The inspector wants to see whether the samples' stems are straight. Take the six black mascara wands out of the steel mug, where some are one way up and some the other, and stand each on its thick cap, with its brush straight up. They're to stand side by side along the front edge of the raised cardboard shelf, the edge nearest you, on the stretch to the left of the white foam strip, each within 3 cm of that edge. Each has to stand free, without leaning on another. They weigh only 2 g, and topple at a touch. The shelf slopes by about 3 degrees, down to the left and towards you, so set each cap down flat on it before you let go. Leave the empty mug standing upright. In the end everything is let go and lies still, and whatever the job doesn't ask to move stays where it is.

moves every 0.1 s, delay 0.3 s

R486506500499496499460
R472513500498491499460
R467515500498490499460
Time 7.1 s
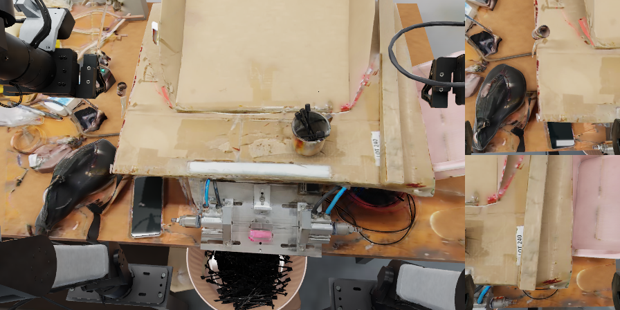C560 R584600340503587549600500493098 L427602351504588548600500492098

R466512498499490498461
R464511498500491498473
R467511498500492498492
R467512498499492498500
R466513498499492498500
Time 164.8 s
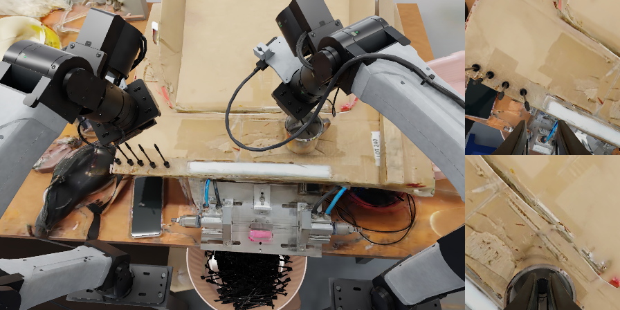C560 R522622356486589544572479566010 L455617340507592540589476540022

R506482504507504498500
R504489502504503499500
R502489502504502500500
R501489502504502501500
R500489502504502501500
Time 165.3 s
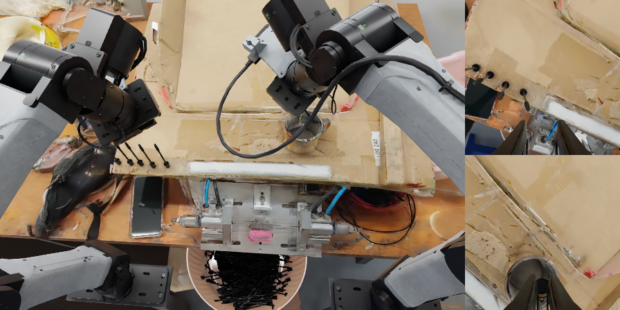C560 R521611354491585553569467565010 L455617340507592540589476540022

R501489502504502501500
R501489502504502501500
R501489502504502501500
R500489502504502501500
R500489502504502501500
R500490502504502501500
R500491501503502501500
R500491501503502501500
R499491501503501501500
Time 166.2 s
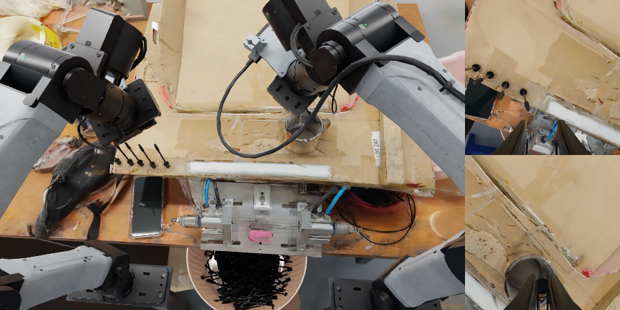C560 R521611354492584553569466564010 L455617340507592540589476540022

R499491501503501501500
R499492501503501501500
R499492500503501501500
R499492500503501501500
R499492500503501501500
R500492501503501501500
R500492501503501501500
R500492501503501501500
R499492500502501501500
R499492500502501501500
R499493500
R500495500
R500495500
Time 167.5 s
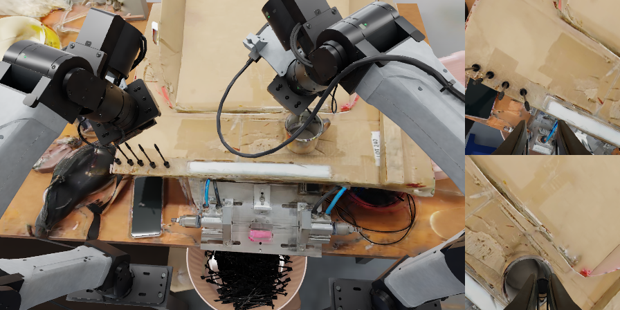C560 R522610354493584554569465564010 L455617340507592540589476540022

R500495500
R500495500
R500495500
R500495500
R500496500
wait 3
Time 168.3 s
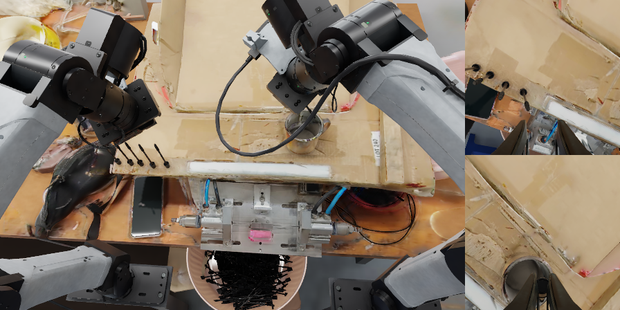C560 R521609355492583555569465563010 L455617340507592540589476540022

R490499499495502507500 L502499497504501498508
R481499499489503513500 L504498495508501495508
R471502500484505518500 L505498492511501493500
R467511500480505519500 L505501487511502493500
R467517498477506519500 L506503487510502493500
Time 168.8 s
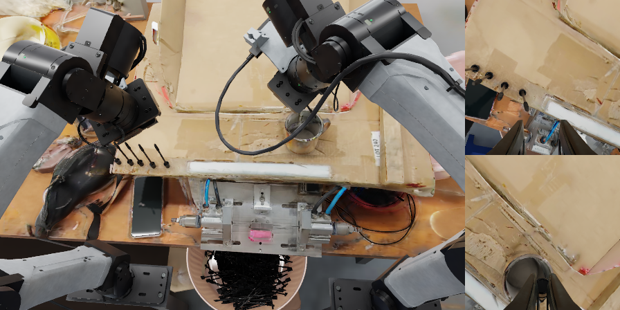C560 R522608354493583555570465562010 L455617340507591540589476539026

R469517497477507519500 L506505488510502493500
R471518497476508519500 L506505489510502493500
R474520498475509519500 L505505489509502493500
R475522497475509519500 L505505490509502494500
R475523497474509518500 L505505491510502494500
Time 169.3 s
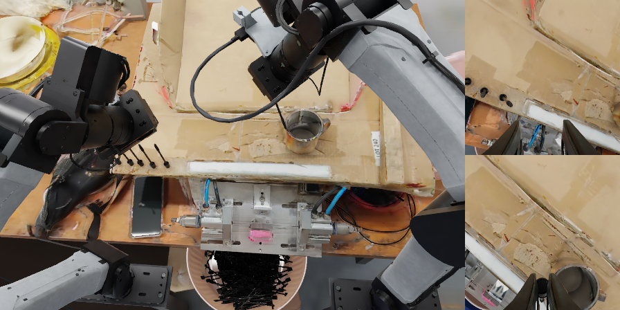C560 R510607352476590537579496561010 L457614337519579558585457531029

R476524496474509518500 L505505491510501494500
R476525496473509518500 L503505491510500495500
R478525496473510517500 L501505492511499495500
R479529495471509516500 L500506494511499495500
R481530495470509515500 L500506494511499495500
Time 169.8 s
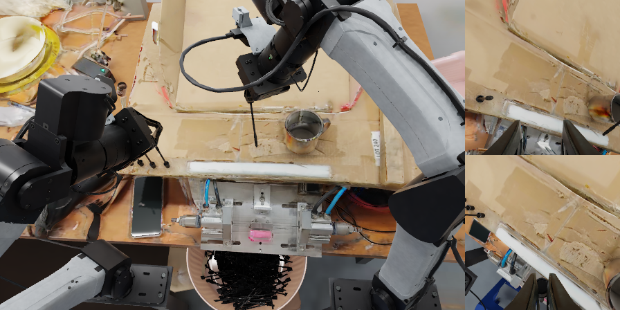C560 R503612351462591519583525550010 L460612333530567568581444520029

R483529495469509514500 L500505494511499495500
R484526496469509514500 L500505494511498495500
R484524496469509514500 L500505495511498495500
R483522497469509514500 L499505496511497494500
R483520498469509513500 L498505496511497494500
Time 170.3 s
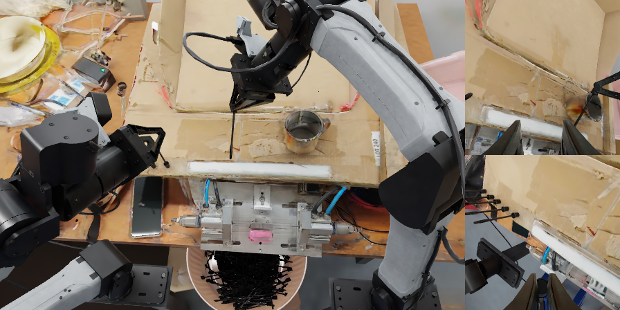C560 R495617349445583498580554526010 L463610329540548578573432505029

R483517500468508513500 L498505496512497495500
R484515501468508513500 L498505496512496495500
R483510504469509514500 L497505497512496495500
R483503506470509514500 L496504498512495495500
R483498508470508514500 L495504498512495495500
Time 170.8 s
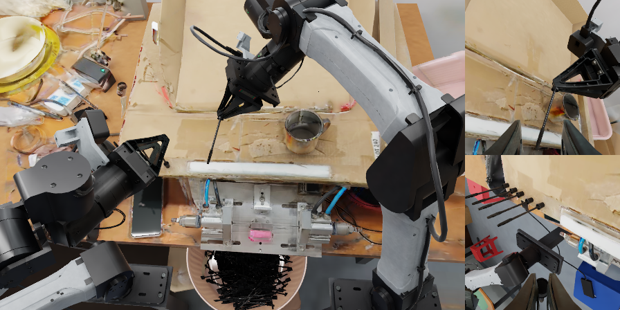C560 R489621348433571480573568498010 L466609326548530583564424490029

R483497511469508513500 L496505497512495496500
R486496512469507513500 L497507503510493500500
R488496512471507512500 L497509508508491504500
R492497511476506510500 L497511510505492506500
R496499508483504508500 L500512509503494508500
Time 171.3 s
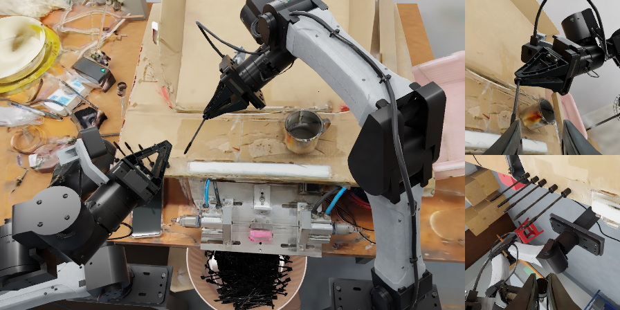C560 R482621349422553467562571468010 L468607322552510585553418477029

R499501507489502506500 L503513510502495509500
R501503507492502505500 L504514511501495509500
R501505508494501504500 L505514510500495510500
R502507507494501503500 L505514509500497509500
R502508507495501503500 L503512506500498507500
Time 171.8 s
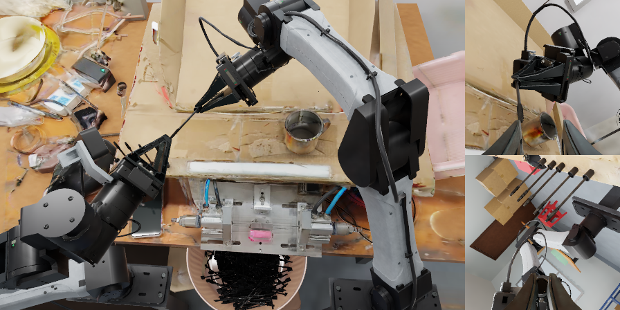C560 R479618351417541462555568452010 L467607325545505589556420477029

R502508507495501503500 L501509504501498505500
R502509507494501503500 L503509502501500504500
R502509507494501503500 L503509502500500504500
R502509507495501503500 L502511502500500504500
R502509507495501503500 L502511501500500504500
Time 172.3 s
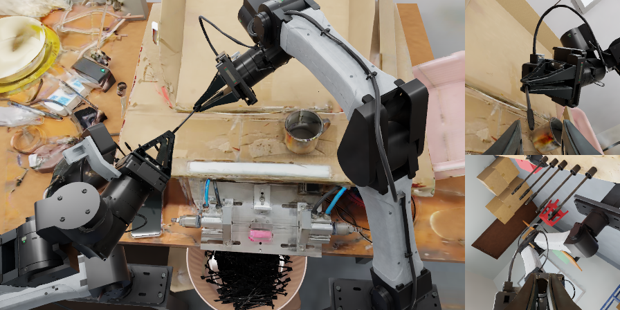C560 R479618351417540462555568451010 L468608328541507591560423479029

R503509507494501502500 L502511501500500504500
R503509507494501502500 L503511501500500504500
R502509507495501503500 L502511501500500504500
R502509508496501503500 L502511501500500504500
R502509507495501503500 L502511501500500504500
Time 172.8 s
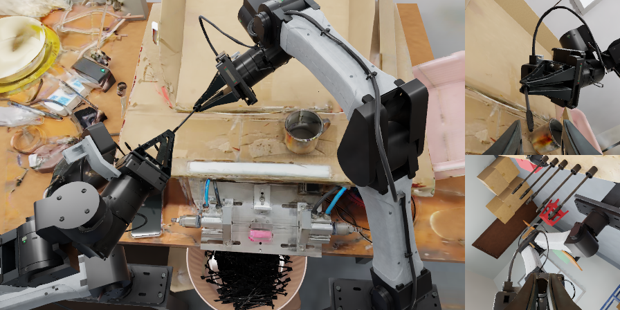C560 R479618351417540462555568451010 L468608328541507591560423479029

R503509507495501503500 L502511501500500504500
R503509507495501503500 L502511501500500504500
R502509507495501503500 L502508501500500503500
R502509507495501503500 L501504501
R502509507495501503500
R502509507495501503500
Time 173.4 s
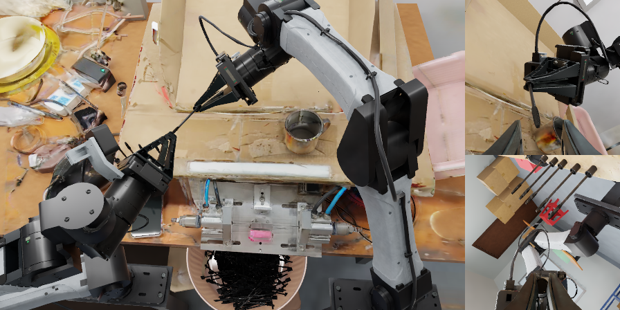C560 R479618351417540462555567451010 L468609328541508591562424479029

R503509507495501503500
R502509506496501502500
R501508503497501501500
R500506501
R501506500497500500500
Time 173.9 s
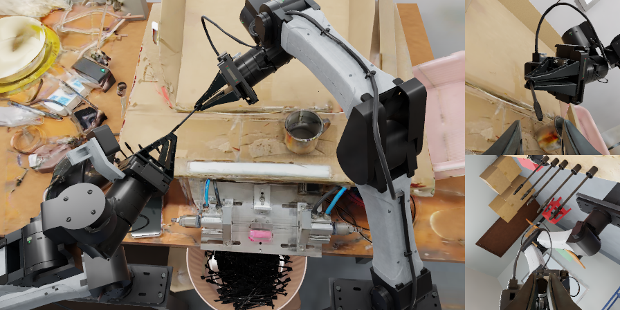C560 R479618352416538461554567449010 L468610328541508591562425479029

R501504499
R501504499
R501504500
R501504500
R501504500
R501504500
R501504500
R501504500
R501504500
R501504500
R500502500499500500500 L499494501501499499500
R500500500 L498488502
L499490504501498500500
L500490506500497501500
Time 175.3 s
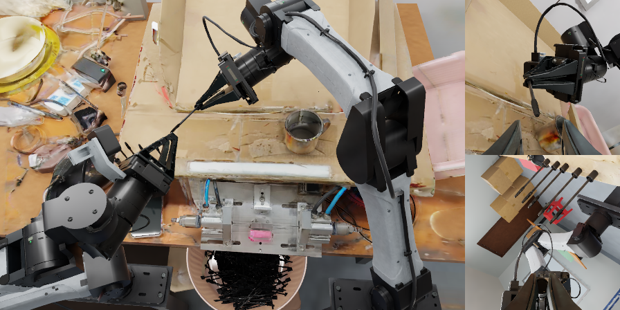C560 R479619353415538462553568449010 L468610328541508591563425479029

L502491509499497502500
L502490511499496503500
L502487508
L502487505500498500500
L501488504500498499500
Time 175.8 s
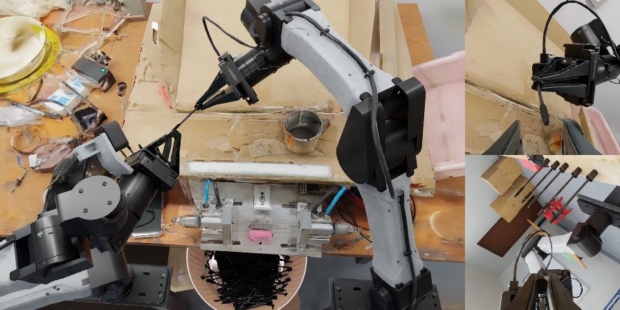C560 R479619352416538462553567449010 L469612331536513592568429483029

L500488505500498499500
L499488505500498499500
L500488504500498499500
L501489503
L500489502
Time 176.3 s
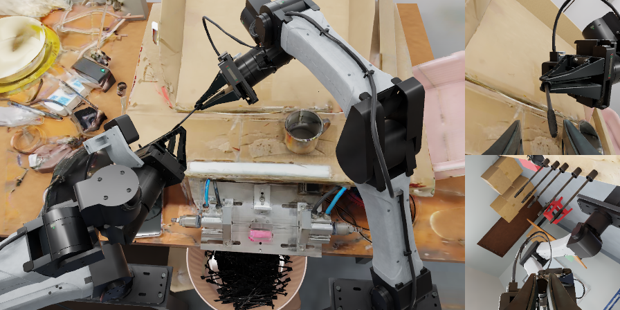C560 R479619353416537462553567448010 L470615334532518593573433488029

L498487501501499497500
L499488500501500497500
L499488500501500497500
L499487500501500497500
L499487500501500497500
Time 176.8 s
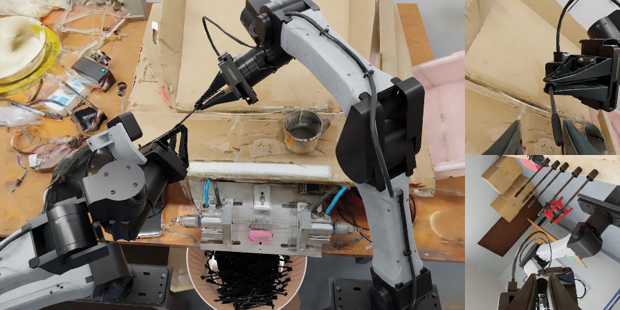C560 R479619353415537462553567448010 L470615335531520593574434489029

L499487499502500497500
L499487499502500497500
L499487499502500497500
L499487499502500497500
L499487499501500497500
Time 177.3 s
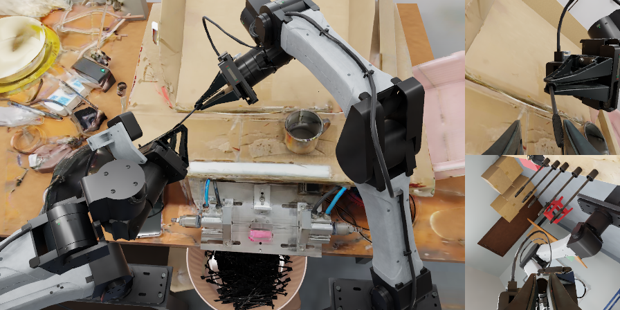C560 R479619353415537462553567448010 L470616335531520593575434489029

L499487499502500497500
L499487499502500497500
L499487499501500497500
L499487499501500497500
L499487499502500497500
L499487499502500497500
L499487499501499497500
L499487499501499497500
L499487499502500497500
L498486499502500496500
L499486499502500496500
L499486499502500496500
L499486499502500496500
L499486499502500496500
L498486499502500496500
L498486499502499496500
L498486499502499496500
L498486499502500496500
L499487499501500496500
L499487499501500496500
L498486499502499496500
L498486499502499496500
L498486499502500496500
L499487499501500496500
L499487499502500496500
L498486499502499496500
L498486499502499496500
L499487499501500497500
L499487499501500496500
L499486499502500496500
L499486499502500496500
L498487499502500497500
L498487499501500497500
L498487499502499497500
L498486499502499496500
L498486499502500496500
L499487499501500496500
L499487499501500496500
L498486499502499496500
L498486499502499496500
L498487499502500496500
L499487499501500496500
L499487499501500496500
L498486499502499496500
L498486499502499496500
L498487499502500496500
L499487499501500496500
L499487499501500496500
L498486499502499496500
L498486499502499496500
L498486499502499496500
L499487499501500496500
L499487499501500496500
L499487499502500496500
L499486499502500496500
L498487499502499496500
L498487499501499497500
L498487499501500497500
L499487499501500496500
L499486499502500496500
L498486499502499496500
L498486499502499496500
L499486499502500496500
L499487499501500496500
L499487499501500496470
L499486499502500496470
L496488499502498497491
L495489500501497498500
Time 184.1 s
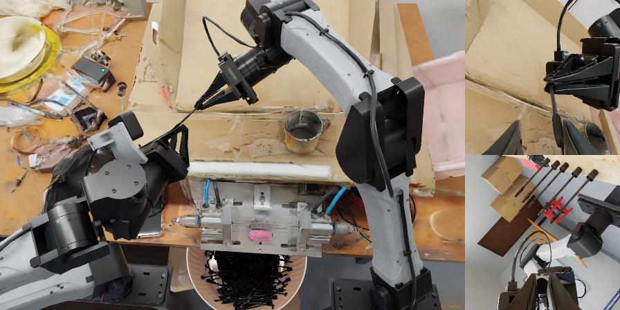C560 R479619353416537462553567448010 L471616335532520593575434489019

L494489500501497498500
L494489500502497498500
L494489500502497498498
L494489500502497498498
L494489500502497498498
L494489500502497498498
L494489500502497498498
L494489500502497498498
L494489501502497498498
L494489501501497498498
L494490501501497498498
L495491501502497497498
L495492501502497497498
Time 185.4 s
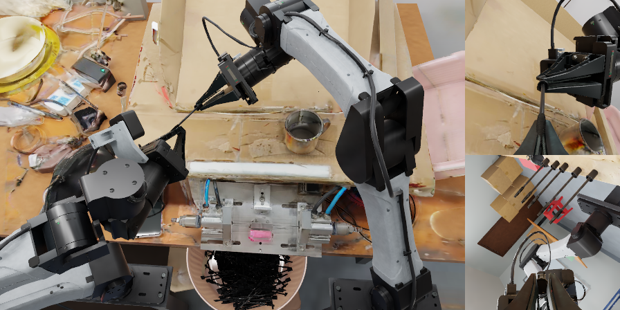C560 R479619353415537461553567448010 L472615335534520592574434487003

L495493501501497497498
L495492501501497497498
L495492501502497497498
L495492501502497497498
L495492501501497497498
L495493501501497497498
L495492501502497497498
L495492501502497497498
L495493501501497497498
R501501500502500499515 L494493501501497497498
R501501500502500499515 L495492501501497497498
R501501499501500499509 L496493501501497497498
R499499497 L499494500
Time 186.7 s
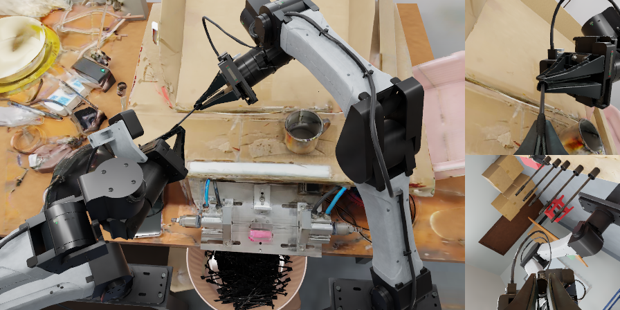C560 R479619352415536461553567448012 L471614335533520592574434487003

R498499497 L498494500
R498498496 L499494500
R509498507 L496494496495499500498
R520498517 L493495491490499502498
R518501523503499503500 L497492491491499499498
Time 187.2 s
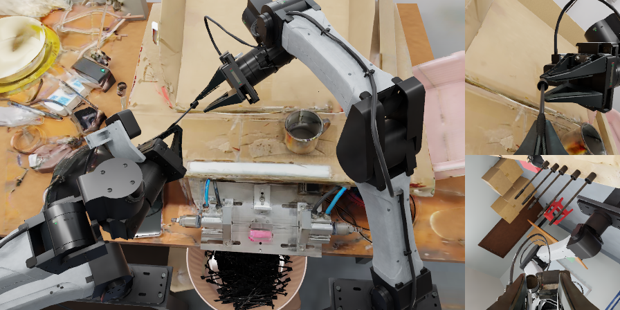C560 R480619353415538462553567448024 L470614335531519593574434489003

R508509517505498503500 L502496496487499498498
R498508504503496502500 L504504500482499501498
R494504498501496502500 L506507502478499502498
R493503497500496502500 L508507502476500501498
R493504497499497501500 L510508501476500500498
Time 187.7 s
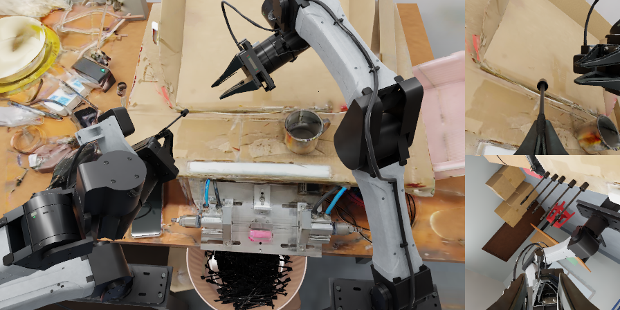C560 R487618360415539465552567446024 L466614333525535590581442500003

R493504497499497501500 L511509500475500500498
R493504497498497501500 L510510500475500500498
R493504497498497501500 L510509500475500500498
R494505497498497501500 L510509500475500501498
R493505497498497501500 L510509500475500501498
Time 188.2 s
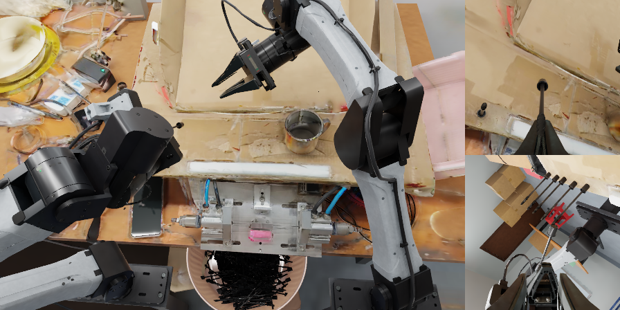C560 R487618360415539465552568448024 L465618335513564576587457522003

R493504496498497501500 L510510500475500501498
R493505496498497501500 L509511500475499502498
R493505497498497501500 L509509500476500502498
R493505497498497501500 L509509501476499503498
R493505497498497501500 L507514500483500500498
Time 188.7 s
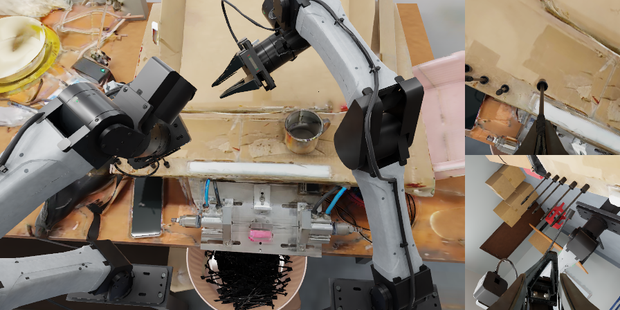C560 R487618360415539465552568448024 L464624336500587549590478538003

R493505497498497501500 L507516500489500498498
R493505496498497501500 L504515498493501497498
R494504497498497501500 L503516498494501498498
R494501496499497501500 L502518497494500499498
R494500496499497501500 L501519496493500499498
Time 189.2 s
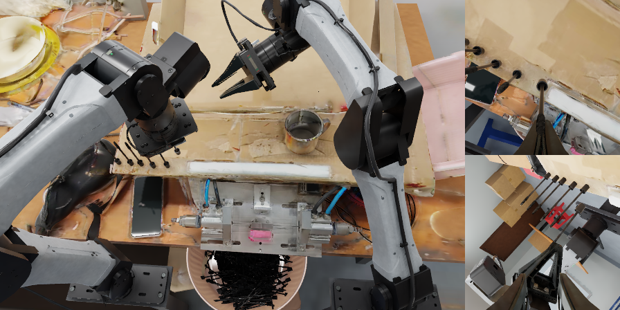C560 R487618360415539465552568448024 L465627337494596528590493543003

R494500496499497501500 L501519496493500499498
R495500496498497501500 L501519496494500500498
R495500496498497501500 L501517496494500500498
R495500496498497501500 L501514496495500499498
R495500496498497501500 L502511497495500499498
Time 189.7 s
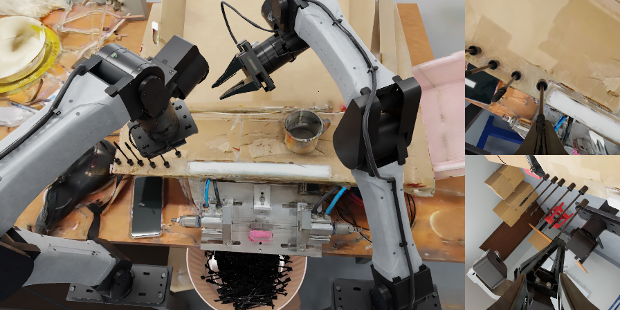C560 R487619360415539465552568448024 L464631337494597525590494543003

R495500496498497501500 L502510496496500499498
R495500497 L502510496496500499498
R497500498 L502509496496500499498
L502509496496500498498
L502509496496500498498
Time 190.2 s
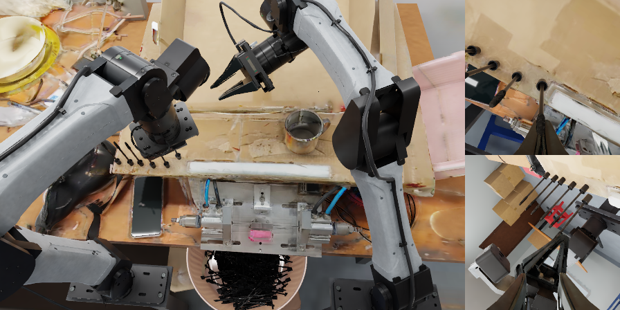C560 R486619359415538464552568449024 L464632337493597524590496543003

L502509496496499498498
L502509496496499499498
L502509496496499499498
L502509496496499499498
L502509496496499499498
L502509496496499499498
L502508496496500499498
L501505498
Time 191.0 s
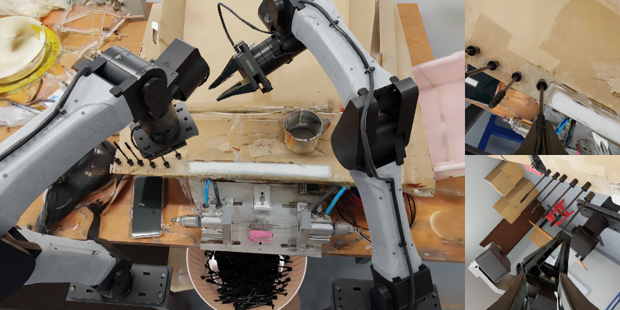C560 R486618359415537463552568448024 L464632337494597524590496543003

L501502499
hold
hold
hold
R500500500500500500500 L498503500
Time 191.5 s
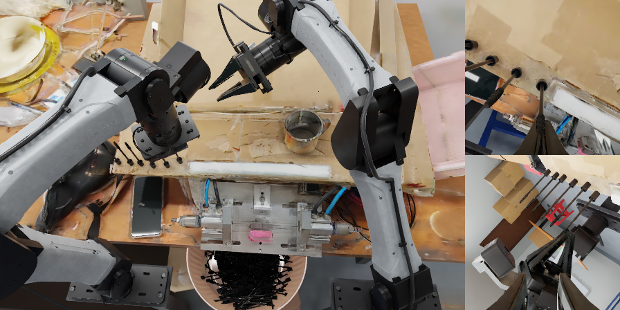C560 R486619359415537463552568448024 L465634336494598521590497543003

L496506500498500499498
L496505500
L498505500
L500505500
L500504499
L500502499
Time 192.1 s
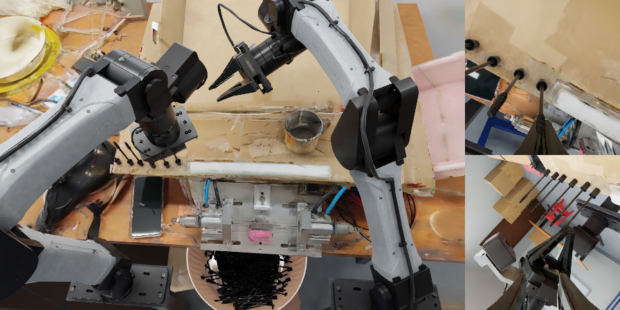C560 R486619359415537463552568448024 L464636337494598519590497544003

hold
hold
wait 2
L500499500500501500521
L500499500500501500521
L500499500500500499514
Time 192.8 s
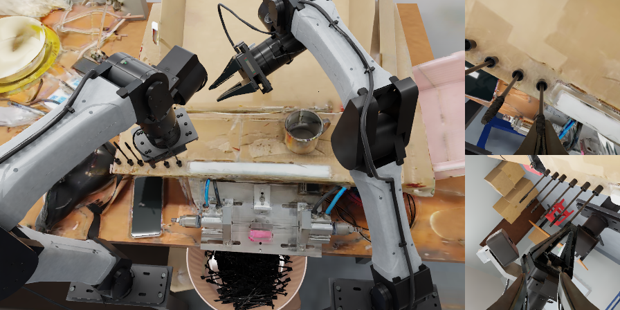C560 R486619359415537463552568448024 L464637337495598518590497544003

hold
hold
hold
L499497500
L499494499502500499500
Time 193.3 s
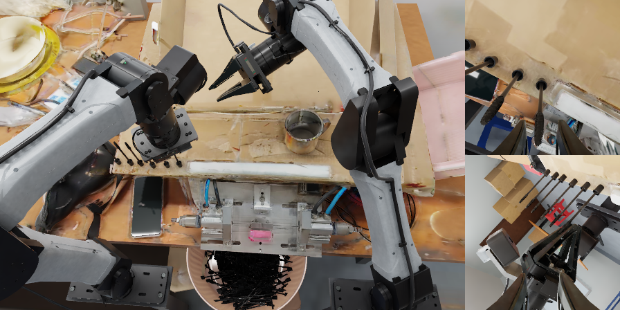C560 R486619359415537463552568448024 L464637337495598518590497543023

L498490499503500498500
L498487498505500497500
L498480497507501496500
L498476496508501495500
L499466498511500493500
L501457500513500491500
L503442502518500488500
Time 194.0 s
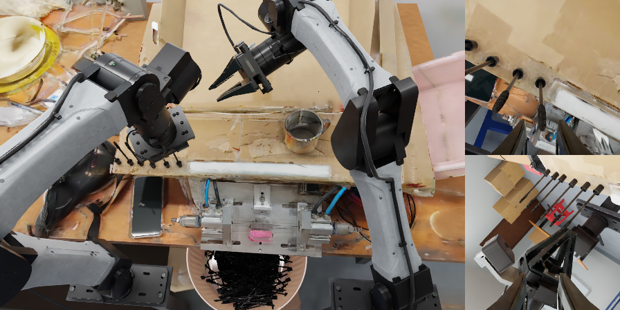C560 R486619359415537463552568448024 L463634336498597522590492543023

L504432502521500486500
L503449500516500489500
L501471499509500494500
L501488499503500498500
L502492500
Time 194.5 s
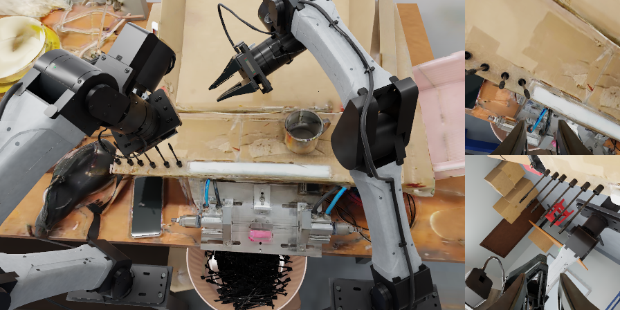C560 R486619359415537463552568448024 L463617336511591541588472539023

L502492500
L502492500
L502492500
L502492500
L502492500
L501495500
L501498500
hold
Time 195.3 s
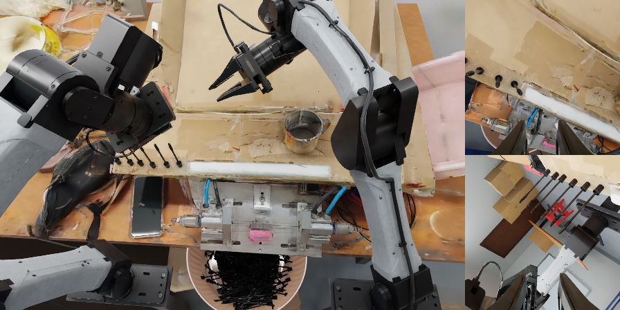C560 R486619359415537463552568448024 L463613336514588545587467538023

hold
hold
hold
hold
hold
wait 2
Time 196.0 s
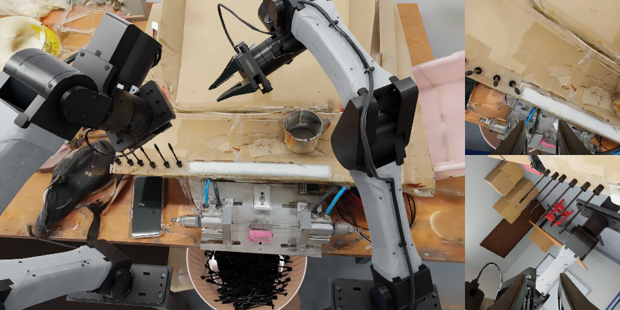C560 R486619359415537463552568448024 L464612336514588545586467538023

hold
hold
hold
hold
hold
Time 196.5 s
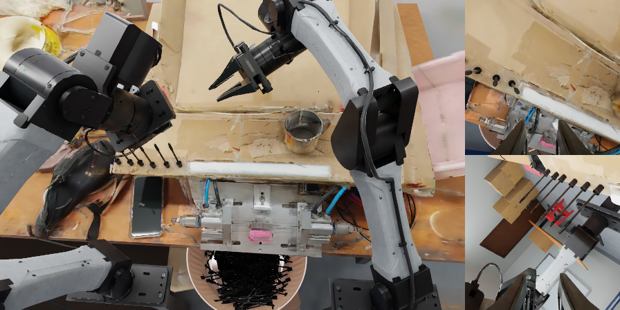C560 R486619359415537463552568448024 L464612336514588545586466538023

done
